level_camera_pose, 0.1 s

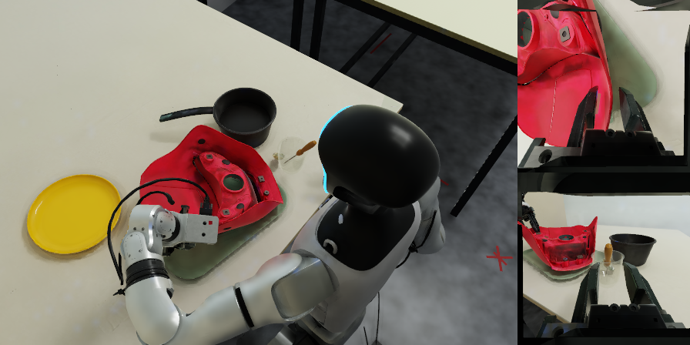R 167 801 635, -97 -16 20, 20 -2 98, 32. L -128 811 424, 30 90 33, -7 36 -93, 28. Camera 893, 0 81 58, 100 0 0
R542700409403484520520498598032 L468703356530590533493536407028

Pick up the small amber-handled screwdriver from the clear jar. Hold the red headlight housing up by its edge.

R541701408403485520520499598032 L468702356531589534494537407028
